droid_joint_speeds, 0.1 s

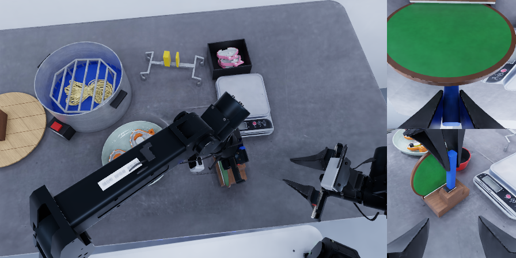R joints -30 58 39 -65 -57 -83, 201 -250 142, 46 71 -54, 84 -54 0, 50. L joints -57 120 110 -50 12 -156, 268 -146 123, 6 -50 -86, 99 13 -1, 15. Camera 60 -22 763, 40 -2 -92, -10 -100 -2

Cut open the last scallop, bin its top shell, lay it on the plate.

[0.00, 0.00, 0.00, 0.00, 0.00, 0.00, 0.41, 0.00, 0.01, 0.03, -0.03, 0.00, 0.00, 1.00]
